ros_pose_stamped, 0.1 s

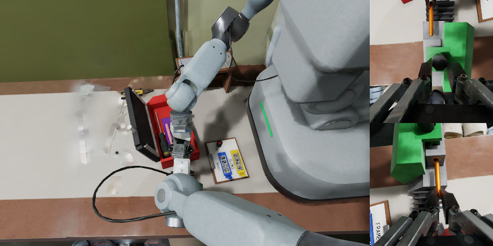R 381 152 123, 7 57 -82, 99 -12 0, 7. L 380 248 162, -2 -25 -97, -99 12 -1, 20. Camera 379 439 911, -3 -54 -84, -100 8 -1
right_pose: {position: {x: 0.3807, y: 0.1523, z: 0.1227}, orientation: {x: -0.715, y: -0.632, z: -0.225, w: 0.197}}
right_gripper: {position: 0.0069}
left_pose: {position: {x: 0.3801, y: 0.2478, z: 0.1619}, orientation: {x: 0.657, y: -0.743, z: 0.088, w: 0.091}}
left_gripper: {position: 0.0199}

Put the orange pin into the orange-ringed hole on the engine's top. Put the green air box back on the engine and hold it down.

right_pose: {position: {x: 0.3807, y: 0.1523, z: 0.1227}, orientation: {x: -0.715, y: -0.632, z: -0.226, w: 0.196}}
right_gripper: {position: 0.0000}
left_pose: {position: {x: 0.3800, y: 0.2478, z: 0.1573}, orientation: {x: 0.657, y: -0.743, z: 0.089, w: 0.091}}
left_gripper: {position: 0.0000}
